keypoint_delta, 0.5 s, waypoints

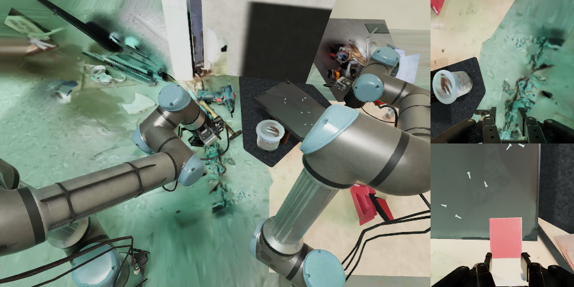R 515 795 665, -7 100 -3, 76 7 65, 46. L 13 756 543, 36 91 22, -78 42 -46, 34. Camera 966, 2 82 57, 100 -2 0

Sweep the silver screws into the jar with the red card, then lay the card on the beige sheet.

R495499509540504524474497476 L500500500497502498504498502
